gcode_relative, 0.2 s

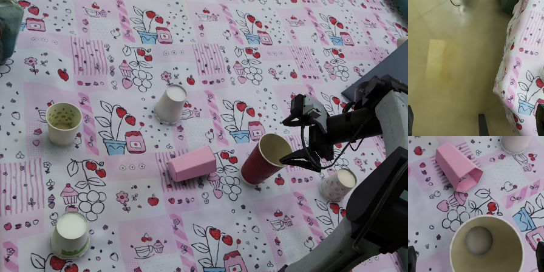R 268 -414 188, 41 43 -80, 75 -66 3, 97. L 269 277 322, 46 1 -89, 3 -100 0, 98. Camera 76 199 846, 32 -53 -79, -50 -80 33

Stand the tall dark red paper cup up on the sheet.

T1 G91 G1 X-16.0 Y-18.0 Z-11.6 A4.8 B-3.6 C-5.7 S98.2
